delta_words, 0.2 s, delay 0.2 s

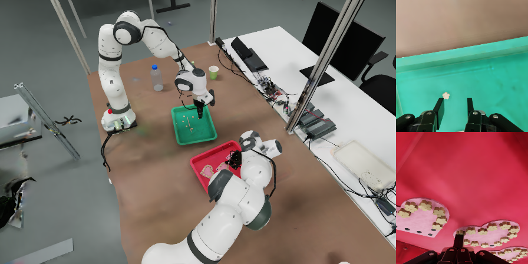R 173 1173 672, -62 76 18, -27 1 -96, 0. L 13 1130 1010, 3 100 1, 6 1 -100, 34. Camera 1196, 0 79 61, 100 0 0

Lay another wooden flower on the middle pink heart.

R left 1 down 4 near 4 tipnear 1 open 1 L left 6 down 45 away 22 tipnear 1 ccw 2 tipleft 2 close 1
